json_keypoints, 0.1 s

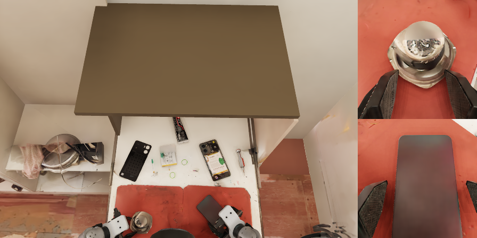R 198 -149 30, 54 51 -67, 68 -73 -1, 82. L 160 155 24, 32 -67 -67, -90 -44 0, 47. Camera 19 -3 1126, 46 0 -89, 1 -100 1
{"right": {"points": [132.8, -210.0, 110.5, 162.9, -111.3, 30.6, 232.2, -186.4, 29.4]}, "left": {"points": [121.2, 234.6, 104.6, 130.2, 140.1, 24.0, 190.2, 169.5, 23.8]}}

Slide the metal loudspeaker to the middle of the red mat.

{"right": {"points": [133.1, -210.6, 105.0, 162.9, -112.0, 25.0, 232.2, -187.1, 23.5]}, "left": {"points": [131.8, 209.3, 103.1, 137.1, 113.8, 23.3, 197.5, 141.0, 22.4]}}
